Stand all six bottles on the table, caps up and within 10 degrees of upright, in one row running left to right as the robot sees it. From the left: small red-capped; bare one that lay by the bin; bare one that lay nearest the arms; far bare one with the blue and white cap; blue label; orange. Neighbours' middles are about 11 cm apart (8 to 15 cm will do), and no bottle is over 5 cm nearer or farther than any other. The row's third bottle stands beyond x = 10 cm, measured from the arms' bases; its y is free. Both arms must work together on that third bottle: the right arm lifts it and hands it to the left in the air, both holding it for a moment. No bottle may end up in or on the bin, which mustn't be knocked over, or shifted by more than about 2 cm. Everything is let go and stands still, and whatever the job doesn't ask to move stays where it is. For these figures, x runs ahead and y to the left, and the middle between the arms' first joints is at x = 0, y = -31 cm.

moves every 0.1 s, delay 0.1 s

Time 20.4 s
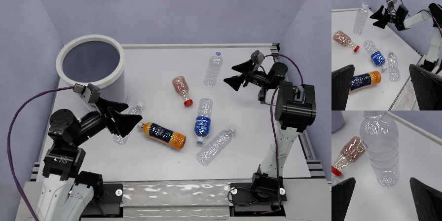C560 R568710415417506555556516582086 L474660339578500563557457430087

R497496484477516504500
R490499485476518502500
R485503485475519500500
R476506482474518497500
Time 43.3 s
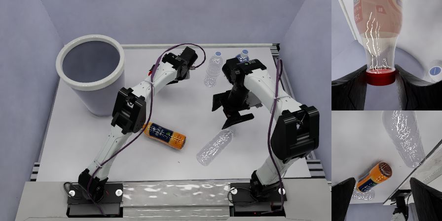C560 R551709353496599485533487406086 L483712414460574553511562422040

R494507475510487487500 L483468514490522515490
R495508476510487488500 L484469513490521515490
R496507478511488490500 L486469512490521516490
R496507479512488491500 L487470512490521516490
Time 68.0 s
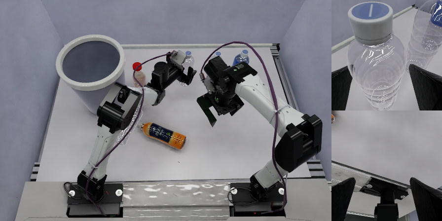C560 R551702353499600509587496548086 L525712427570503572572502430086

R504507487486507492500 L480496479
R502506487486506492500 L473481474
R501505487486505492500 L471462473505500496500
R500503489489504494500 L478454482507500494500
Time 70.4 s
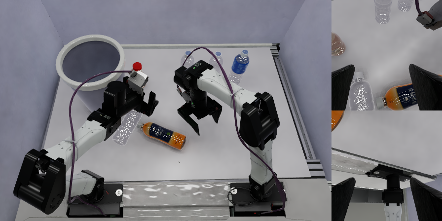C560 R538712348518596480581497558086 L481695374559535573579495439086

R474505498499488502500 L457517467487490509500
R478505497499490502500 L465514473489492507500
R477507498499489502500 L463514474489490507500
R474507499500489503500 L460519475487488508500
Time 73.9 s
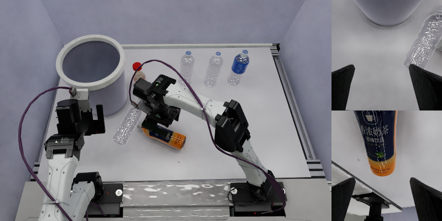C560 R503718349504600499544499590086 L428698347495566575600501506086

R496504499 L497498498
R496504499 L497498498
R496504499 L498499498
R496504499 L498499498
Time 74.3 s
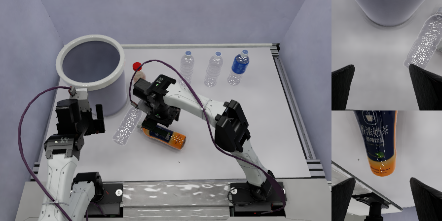C560 R503718349504600499544499590086 L428698347494566575600502507086

R496504499 L499499498
R496503499 L499499498
R498501500 L499499498
R499499501 L499499498
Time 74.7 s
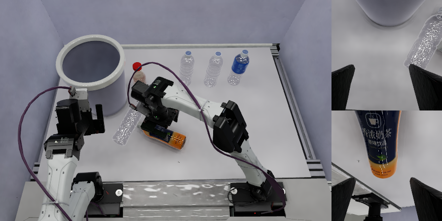C560 R502719349505600500542498591086 L428698347494566575600502507086

R500498501 L499499498
R500498501 L499499498
R500498501
R500498501
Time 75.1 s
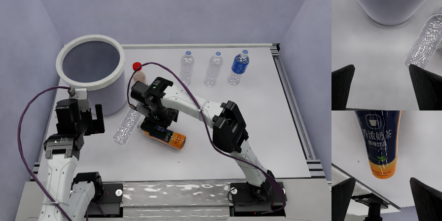C560 R502719349505600500542498591086 L428698347493566575600501508086

R500498501
R500498501
R500498501
R499506501 L500499500499501500500
R499514500 L501499500
R499528500500499500500 L502499499498502500500
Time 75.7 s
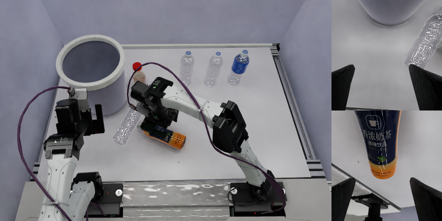C560 R501719349504600501542497591086 L428697346493566575600501508086

R501542498 L504500498497503500500
R501545498 L506501497496504501500
R499545499 L507502497495505501500
R499537501 L508502496494506501500
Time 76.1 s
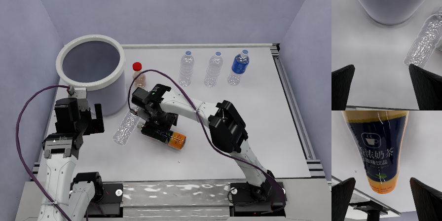C560 R502729348506600500541498591086 L428696346493567574600501508086

R499529501 L508502496494506502500
R500519501 L509502495493507502500
R501512500 L510503495493508503500
R503508498499500500460 L509503494492508503500
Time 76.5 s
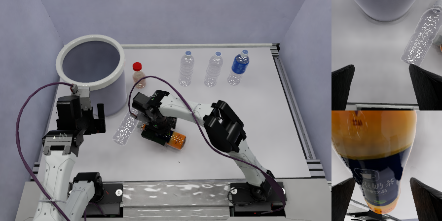C560 R501737349504600501541497591086 L430696345496570571600502504086

R505507497499500499460 L509503494492509504500
R506507496498500498470 L509503493491510504500
R507506496498500498485 L510503493491510504500
R507506496498500498485 L510504493491511505500
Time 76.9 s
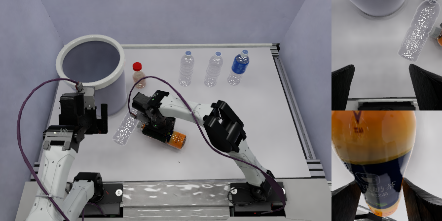C560 R500737350503600502541497591061 L433695344500575566600503497086

R507506496498500498485 L511504492490511505500
R507500496 L510505492490511505500
R507494496 L510505493490511505500
R507480496 L510506493490511505500
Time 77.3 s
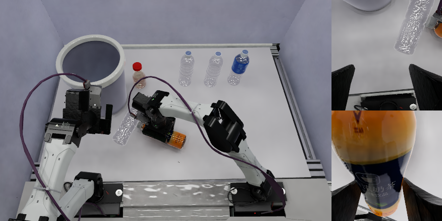C560 R500737350503600502541497591060 L436695344503580560599504489086

R506466496 L511506493489512505500
R508455505500503502490 L510505493490512505500
R509450515502506507490 L510505494491511505500
R513454518502507509490 L508506494492510505500
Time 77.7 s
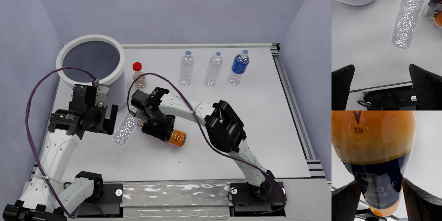C560 R500732350503600502541497591060 L440696343506585552598506480086

R517451525503509512490 L508507494492510504500
R518449531505510516490 L507507495492509504500
R519450532506510518490 L507506496492509504500
R514462521504506514490 L506505496493508504500
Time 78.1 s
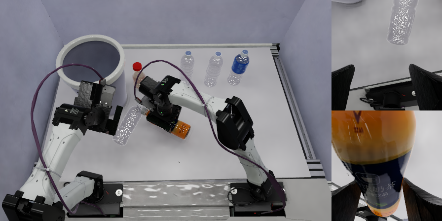C560 R505723358496600506549497587060 L442697343507588546596506473086

R515468521504505514490 L506505496494508504500
R516473522505504515490 L506506496493508504500
R521473526505505517490 L507507496493509504500
R518472524506505516490 L505506497493507504500
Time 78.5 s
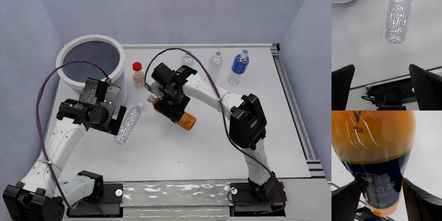C560 R512717366486599509555500584060 L445698343508591541594507467086

R518469528508505518490 L505507496493507504500
R518471526509504519490 L505506496493507504500
R523474527510503520490 L507507497492508504500
R518476523509503517490 L505507496493507504500
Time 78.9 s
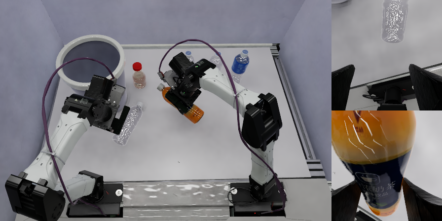C560 R520712374476596516560502580060 L447699344507593536593507464086

R520475526511502517490 L505507496493507504500
R520476525512502518490 L504508496493507504500
R526478526513502519490 L505508497493507504500
R521478522511502517490 L504507497494506504500
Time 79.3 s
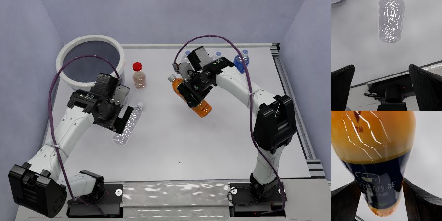C560 R529710380467591523565504576060 L449700344507595531592507460086

R521477524514502517490 L504507496493506504500
R521478523515500518490 L504507496493506504500
R527480522516501519490 L505509497492506505500
R522479521514501516490 L503508496493505504500
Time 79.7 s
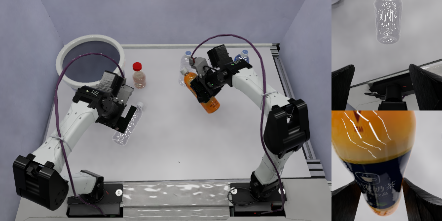C560 R539709386459585532568506573060 L450701345506596527590507458086

R523477523516501516490 L503508496493505504500
R522478521518500516490 L502508497493504504500
R529481520518500517490 L503509498492504505500
R525479518516501514490 L502508497493504504500
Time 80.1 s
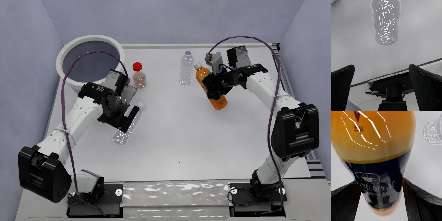C560 R548709390453579540571507570060 L452703346504597523590507456086

R525476520518501514490 L502508496493503504500
R524477518520500514490 L502508496493503504500
R531479516521501515490 L503509498493503505500
R526478515519501512490 L502509497493503504500
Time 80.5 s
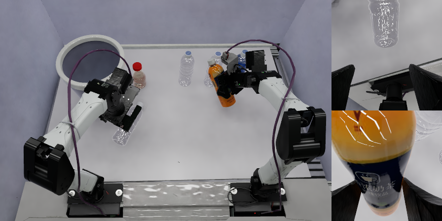C560 R558710395449570550575507566060 L453704348502598519589507454086

R526475518520501511490 L501509497493502504500
R525473518521500511490 L501507497494501504500
R532474517522502512490 L502508499493501505500
R528476514519502510490 L501508497494501504500
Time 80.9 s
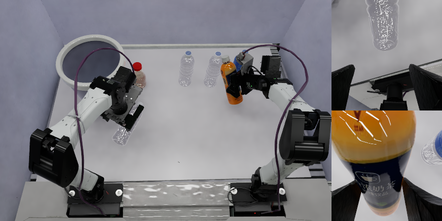C560 R571709399447558562579507561060 L454706349500599516588508453086

R528474514520502509490 L500508497494500504500
R527472516520502509490 L500508497494500504500
R533474517520504510490 L501509499494499504500
R529477513517503508490 L500508498494500504500
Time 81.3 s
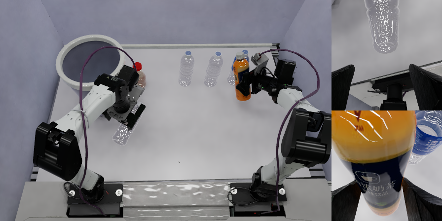C560 R580707403449548571582504557060 L455708351498599513588508454086

R528483515515503508490 L500509497494500504500
R527487517515503508490 L500508498494500504500
R532489519515504508490 L500509499494499504500
R538492522515506508490 L500510500494499505500
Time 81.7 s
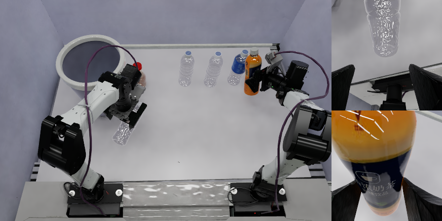C560 R591705408452536580586502551060 L455710353496599511589509454086

R536492526516505508490 L499510500494498505500
R527490524516503506490 L499509499494499504500
R523490528518502505490 L499509499494498504500
R522486532520502504490 L498509499494498504500
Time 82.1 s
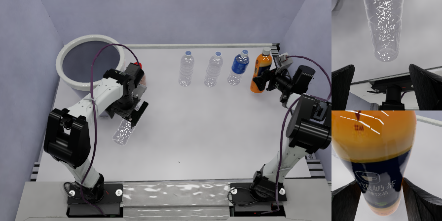C560 R602711415458528586590505543060 L456712355493599508589510456086

R517481528519501502490 L498507498495498504500
R515482528518501502490 L497507497495498504500
R512480524518502501490 L496506496495499503500
R512480525517502501490 L496506497495499503500
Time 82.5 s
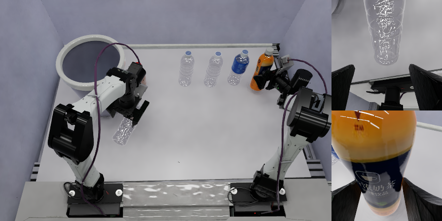C560 R605715422459519589591506540060 L457713357492599507590510457086

R509482518514501500490 L496505496495499503500
R507483515512501500490 L497505495495499503500
R505482513511501500490 L496504494496499503500
R504483513510501500490 L495504493496499503500
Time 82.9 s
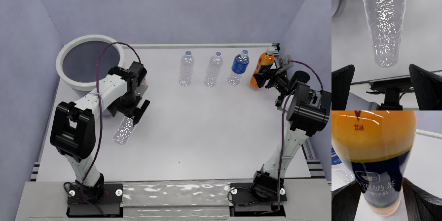C560 R607717426460512591592505540060 L457714358491599506590510458086

R504487512509502500490 L495504493496499502500
R504488511508502500490 L495505493495499502500
R503485510508501500490 L495505493495500502500
R502485509508500500490 L495505493495500502500
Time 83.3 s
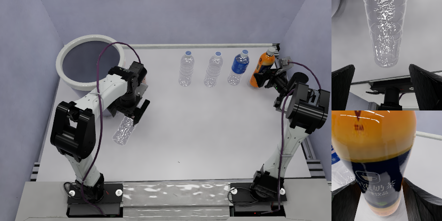C560 R608720428462510592592505538060 L457714358491599506590511458086

R501485509508500500490 L495504494496499502500
R501485508507500499490 L495504494496499502500
R500485507507500499490 L495503494496499502500
R500483506506500499490 L495503494496499502500
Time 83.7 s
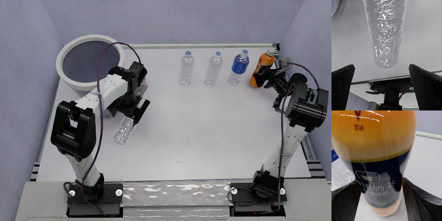C560 R608721429462509592592505538060 L457715358491599506590511458086

R501482506507500499490 L495503494496499502500
R501482506506500499490 L495504494496500502500
R502482506506500499490 L495504493496500502500
R502483506506500499490 L495503494496500502500
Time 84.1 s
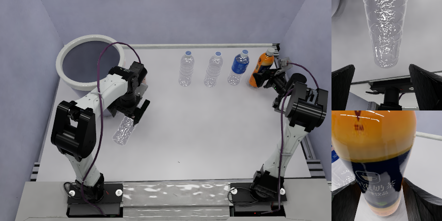C560 R608721429462508592592505538060 L457715359491599505590511458086

R501483506506500499490 L495502494496500502500
R501483505506500499490 L495502494496500502500
R501483505506500499490 L495502494496500502500
R501483505506500499490 L495502494497500502500
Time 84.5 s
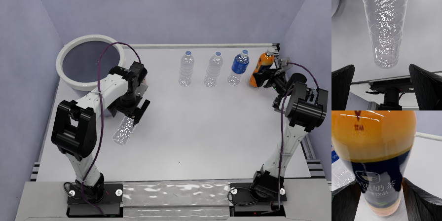C560 R608720429462508592593505538060 L457715359491599505590511458086

R501483505506500499490 L496502494497500502500
R501483505506500499490 L496502494497500501500
R501483505506500499490 L496502495497500501500
R501484505506500499490 L497502495497500501500
R501485505505500500490 L497502495497500501500
R501488503504500500490 L497502495497500501500
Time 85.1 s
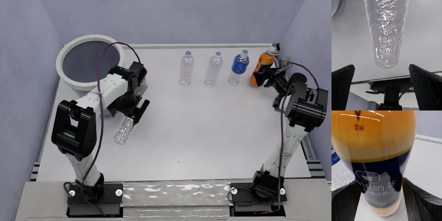C560 R608719430462506592593504538060 L457715359490599505590511459086

R500492502 L497502495
R500493502 L498502495
R500494501 L498502495
R500494501 L498502495
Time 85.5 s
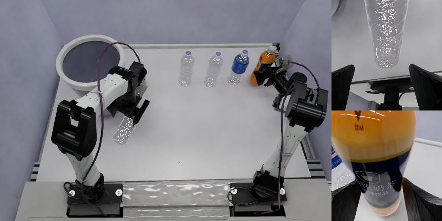C560 R608718430462505592593503538060 L457715359490599504590511459086

R501494501 L498502495
R501494501 L498501495
R501494501 L498501495
R501494501 L498501496
R501494501 L499501497
R501494501 L499501497
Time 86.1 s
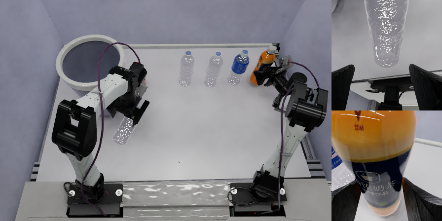C560 R608718430462505592593503538060 L457715358490599503590511459086

R501494501 L499501498
R501495501 L499501498
R501496501 L499501498
R500497501 L499501497
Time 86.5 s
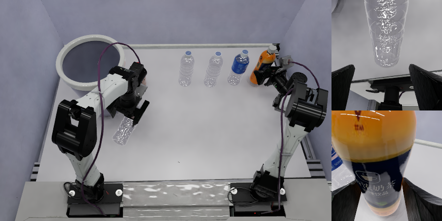C560 R608717430462504593593503538060 L457715358490599503590511459086

R500498500 L499501498
L499501498
L499501498
R501504499 L499510495
R501509498 L499519492
R502514496 L498533489499501500500
R502520495 L498543489
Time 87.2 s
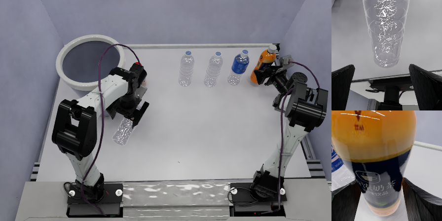C560 R608716430462503593593502538060 L456718356489599501590511458086

R502519495 L501535495
R500518495 L502535503504501498500
R500516495 L503536508505501498500
R500515495 L502535507504501498500
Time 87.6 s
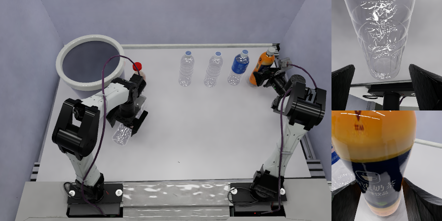C560 R608720430462502593593501538060 L454729353488599500590511458086

R500515495 L500532505502502499500
R499513495498499501527 L501520506503502499500
R499511495498499501527 L501513506503501499500
R500510495498499501523 L500508503502502499462
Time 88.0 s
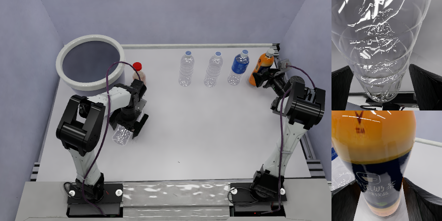C560 R608721430462502593593501538073 L454736354488599500590511459086

R500511495497499501500 L499506501502502499462
R500512495497499501500 L498506499501502500472
R500512495496499501500 L498506499500502500487
R500512495496500501500 L498505499500502500487
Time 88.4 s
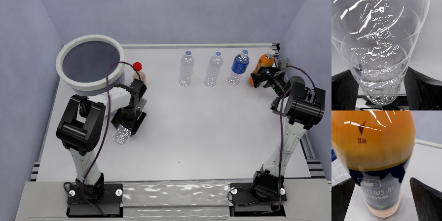C560 R608721430462501593593501538086 L455736355489599501591511459062

R500512495496500501500 L498505498500502500487
R499512495496499501500 L498506498
R500512495496499501500 L498506498
R502511490496500501500 L498505498
R503510486496499501500 L498505498
R508509476496499501500 L499498498
R512507466496499501500 L500490498
R517501456 L501477497
R518491452 L502465498
R511484462502498499500 L503465500
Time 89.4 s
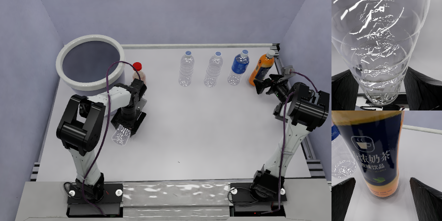C560 R613725422464505593593505536086 L455734354488599500590511459062

R506482465502498499500 L507463505507504499490
R502485466 L509464509510506499490
R499488464498498501500 L514466519515508499490
R500485466498499501500 L518467529520511499490
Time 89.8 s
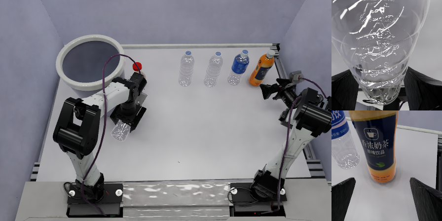C560 R617720412465503594594503535086 L456725357489599505590512458062

R497484472497500502500 L521471538524511499490
R493487476496500503500 L523475545527512499490
R493495481494499504500 L519479541524509499490
R492500483492500505500 L520479546526508498490
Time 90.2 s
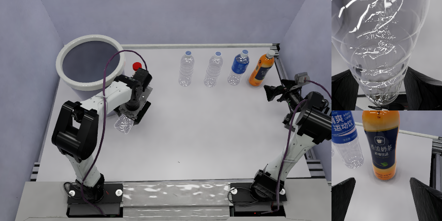C560 R617712407466501594594501534086 L460721365489597522586520453062

R492502483491501506500 L522478550528508498490
R492504484491501506500 L521479547526507497490
R490501486492501505500 L524479551528507497490
R489501488492502506500 L526479553530506497490
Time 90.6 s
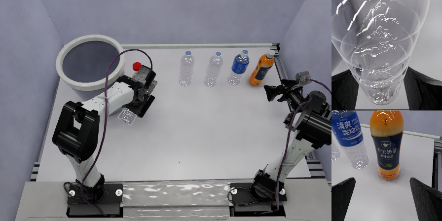C560 R616709405466503594594503534086 L464720374491592538584528454062

R489504489491502506500 L524481548527505498490
R488503490491503506500 L526483549528505498490
R485502492491503506500 L527487549528504498490
R486505492491503505500 L523490543524504498490
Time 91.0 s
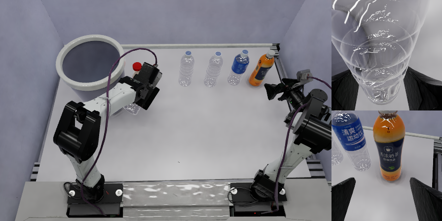C560 R614706404468504594595505532086 L469716385494583555584535458062

R485504492490503505500 L526489543526503498490
R485504492490504505500 L529486544528503497490
R487507492490503505500 L526485538525502497490
R485505492490503505500 L530483539527502495490
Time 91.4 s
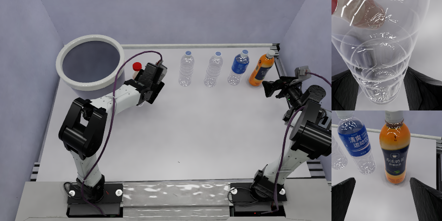C560 R611702405469506595595507530086 L474716395496571570583541463062

R485506492489504505500 L531479540529501493490
R487508492490503504500 L526480533525500494490
R486505492491503503500 L528479532526499492490
R486505493490504503500 L530476532528498490490
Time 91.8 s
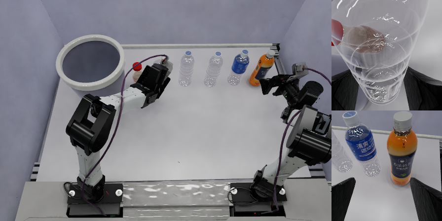C560 R606698405471509595595509528086 L481715405498557582585544471062

R484504493489504503500 L532474534531497487490
R481501493490504502500 L532474533532496485490
R483499493491504501500 L528474531532495482490
R486499494491505501500 L524472529531494479490
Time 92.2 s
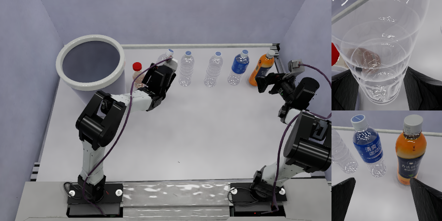C560 R601696404473513595596512526086 L487715413500540591589542482062

R488500494491505500500 L520474527530494476490
R490498495492505500500 L518475525528494473490
R491497495494504499500 L516477522526494469490
R493498495494503499500 L513477519524495468490
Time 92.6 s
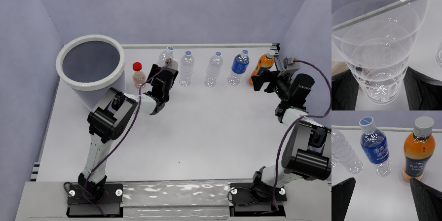C560 R597694404476518595597513522086 L491718420499523597595532494062

R496501495495502499500 L512473515521496472490
R498502496496502499500 L511472512518498477490
R498502496496501499500 L509473509515499482490
R497501496497501499500 L507476508513500485490
